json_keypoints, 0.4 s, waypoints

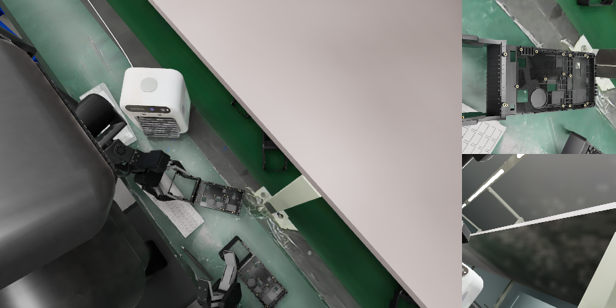R 118 -166 202, 43 77 46, 67 7 -74, 100. L 143 61 72, 33 -60 -73, -80 -58 12, 76. Camera 191 -128 841, 17 21 -96, 78 -63 0
{"right": {"points": [66.3, -259.3, 146.7, 78.3, -170.3, 246.4, 158.4, -162.3, 157.5]}, "left": {"points": [104.3, 132.8, 159.7, 104.9, 32.7, 78.0, 181.8, 88.3, 66.4]}}

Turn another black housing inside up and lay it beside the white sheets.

{"right": {"points": [66.7, -259.5, 146.9, 78.5, -170.5, 246.6, 158.9, -162.6, 157.5]}, "left": {"points": [117.7, 137.4, 151.2, 133.6, 62.3, 55.0, 179.1, 93.4, 54.0]}}
